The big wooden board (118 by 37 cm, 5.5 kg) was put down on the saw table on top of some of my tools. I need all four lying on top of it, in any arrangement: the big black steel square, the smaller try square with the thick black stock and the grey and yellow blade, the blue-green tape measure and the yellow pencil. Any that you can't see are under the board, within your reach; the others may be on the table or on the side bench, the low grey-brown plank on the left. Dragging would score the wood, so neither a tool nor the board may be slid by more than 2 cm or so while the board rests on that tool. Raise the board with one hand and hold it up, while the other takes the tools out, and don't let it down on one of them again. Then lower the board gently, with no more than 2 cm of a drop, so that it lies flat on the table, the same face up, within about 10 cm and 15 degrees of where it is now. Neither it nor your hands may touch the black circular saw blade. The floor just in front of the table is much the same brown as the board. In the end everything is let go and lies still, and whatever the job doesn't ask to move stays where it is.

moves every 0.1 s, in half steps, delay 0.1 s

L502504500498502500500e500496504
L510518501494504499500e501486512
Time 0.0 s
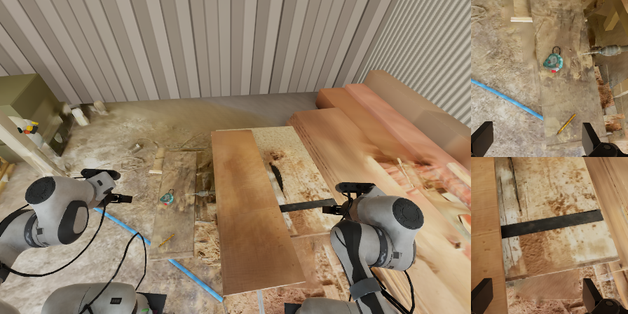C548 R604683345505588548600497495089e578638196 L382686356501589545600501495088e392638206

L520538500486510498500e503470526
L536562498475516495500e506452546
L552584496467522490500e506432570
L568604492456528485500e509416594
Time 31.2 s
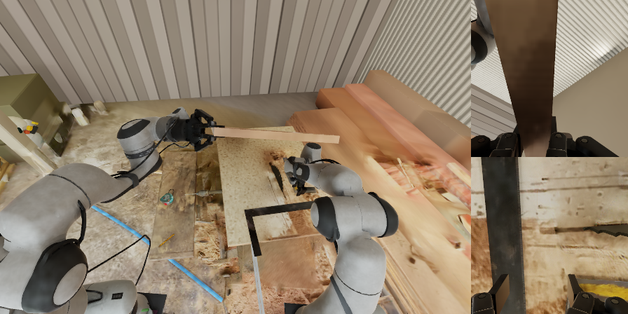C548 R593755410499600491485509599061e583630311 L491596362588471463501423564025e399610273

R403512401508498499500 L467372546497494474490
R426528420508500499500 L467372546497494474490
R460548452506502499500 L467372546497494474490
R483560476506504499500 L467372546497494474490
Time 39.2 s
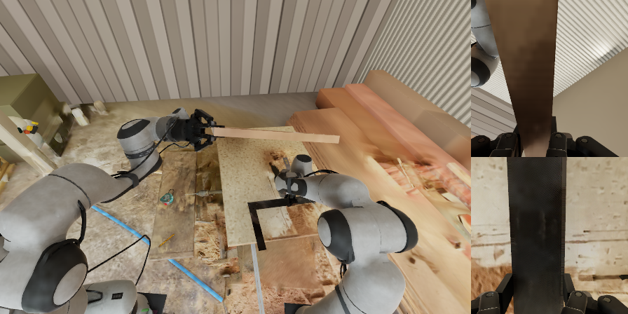C548 R581753394499600495485505599052e582620298 L491596362588471463501423564025e399610273

R657460467 L467372546497494474490
R669462462 L467372546497494474490
R668464460498494502490 L467372546497494474490
R665466462498494502490 L467372546497494474490
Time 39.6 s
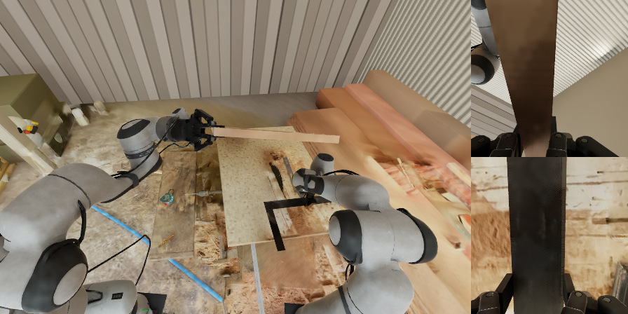C548 R602749391500600495486505599052e587618295 L491596362588471463501423564025e399610273

R661466464498494502490 L467372546497494474490
R659466467498494502490 L467372546497494474490
R660466473498492502490 L467372546497494474490
R645468481498492502490 L467372546497494474490
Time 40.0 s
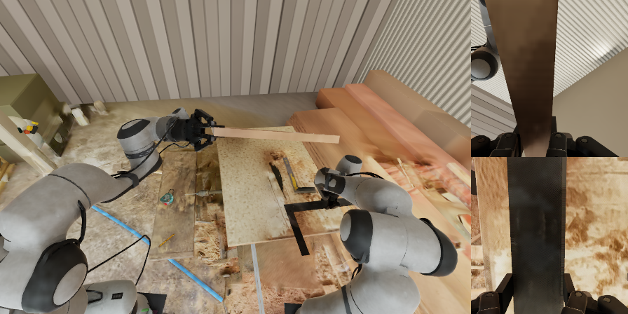C548 R631744384500600495486505599052e593617291 L491596362588471463501423564025e399610273

R630470488498492502490 L467372546497494474490
R597480498498494502490 L467372546497494474490
R569488506498494504490 L467372546497494474490
R538500512497494504490 L467372546497494474490
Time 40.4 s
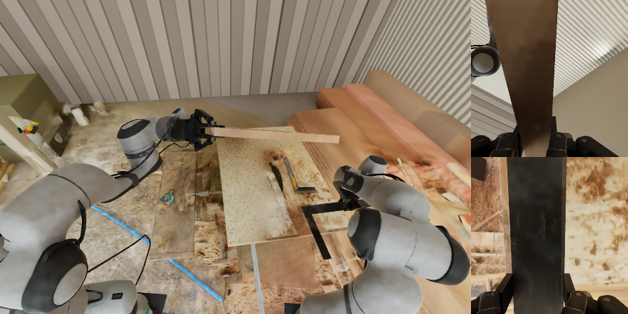C548 R649739380500600495486505599052e597617290 L491596362588471463501423564025e399610273

R518506516497494504490 L467372546497494474490
R506508519498494504490 L467372546497494474490
R502508518498494504490 L467372546497494474490
R502506518498494504490 L467372546497494474490
